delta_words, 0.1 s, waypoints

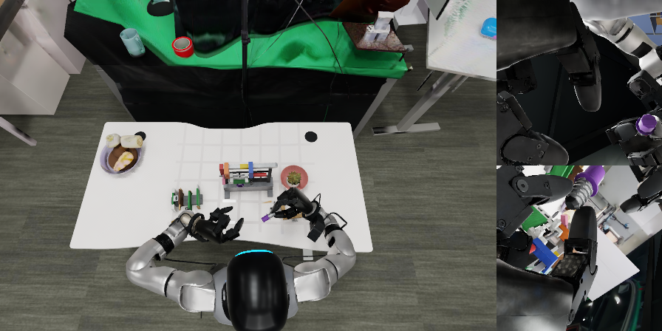R 72 871 229, -90 30 -31, -42 -80 43, 16, tips -8 76 126, 1 102 124, -44 50 62. L -55 836 213, 72 15 68, -68 -4 73, 40, tips -16 -62 127, -16 -114 126, -52 -47 58. Camera 1077, -2 91 42, 100 2 0

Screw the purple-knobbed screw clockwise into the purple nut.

R right 0 tipaway 0 close 16i500500500 L right 30 down 15 near 22 tipnear 2 cw 9 tipleft 4 close 4
